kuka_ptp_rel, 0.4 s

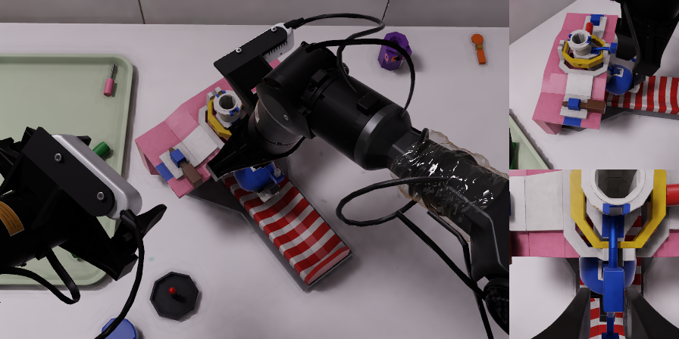R joints 44 114 -93 -5 59 8, 337 2 164, 23 18 -96, 62 -78 0, 18. L joints -33 52 -42 -6 31 14, 232 138 289, 63 -48 -61, -65 -75 -9, 97. Camera -28 -8 864, 43 2 -90, 2 -100 -1

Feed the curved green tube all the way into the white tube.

R: PTP_REL {A1 0.02, A2 -0.17, A3 0.04, A4 0.18, A5 0.02, A6 -0.27}
L: GRIP(98.7)
